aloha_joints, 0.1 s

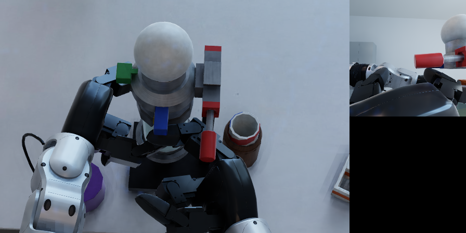R joints -18 -21 41 7 49 -10 -17, 296 27 188, 11 88 45, 99 -11 -1, 59, tips -17 40 128, -19 110 126, -50 35 57. L joints -33 -1 2 27 19 19 -10, 389 19 128, 15 -96 -25, 99 16 -2, 52, tips 9 49 127, 11 111 135, 44 38 56. Camera 4 -1 863, 46 1 -89, 2 -100 0
[-0.576, -0.020, 0.035, 0.463, 0.338, 0.335, -0.178, 0.55, 0.009, 0.049, 0.127, 0.011, 0.111, 0.135, 0.044, 0.038, 0.056, -0.309, -0.358, 0.721, 0.114, 0.860, -0.177, -0.296, 0.62, -0.017, 0.040, 0.128, -0.019, 0.110, 0.126, -0.050, 0.035, 0.057]

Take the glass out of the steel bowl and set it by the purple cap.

[-0.577, -0.019, 0.034, 0.454, 0.339, 0.338, -0.178, 0.09, 0.009, 0.049, 0.127, 0.011, 0.111, 0.135, 0.044, 0.038, 0.056, -0.309, -0.358, 0.721, 0.114, 0.860, -0.177, -0.296, 0.68, -0.017, 0.040, 0.129, -0.019, 0.109, 0.126, -0.050, 0.035, 0.057]
